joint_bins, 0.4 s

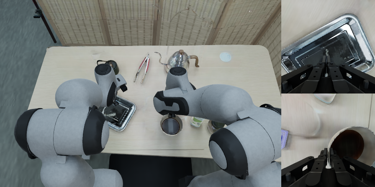R joints 9 3 12 -146 4 137 62, 369 -98 90, -22 -2 -98, -98 -1 22, 5. L joints 5 5 -8 -148 1 153 6, 443 219 83, 0 0 -100, -83 -56 0, 2. Camera -32 53 1140, 45 1 -89, 2 -100 0

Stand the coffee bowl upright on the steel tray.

128 128 128 128 128 128 128 1 129 127 127 127 128 128 128 0
